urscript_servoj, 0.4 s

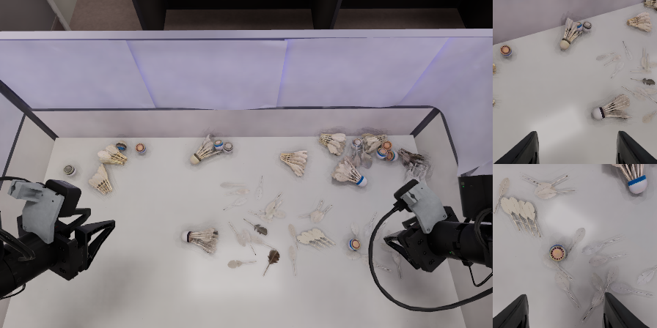R joints 4 74 64 -60 -15 -27, 275 -305 167, 31 29 -91, 57 -82 -7, 50. L joints -21 60 62 -44 10 -3, 281 234 257, 63 -41 -66, -43 -89 15, 51. Camera 142 -10 763, 43 -1 -90, -1 -100 0
servoj([0.0719, 1.2937, 1.1104, -1.0419, -0.2694, -0.4775]) # right
rq_move(125) # right
servoj([-0.3629, 1.0487, 1.0887, -0.7695, 0.1668, -0.0502]) # left
rq_move(123) # left

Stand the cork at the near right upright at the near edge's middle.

servoj([0.0483, 1.4110, 1.0025, -0.9361, -0.3799, -0.7570]) # right
rq_move(127) # right
servoj([-0.3875, 1.0189, 0.9071, -0.4139, 0.3439, 0.0369]) # left
rq_move(125) # left
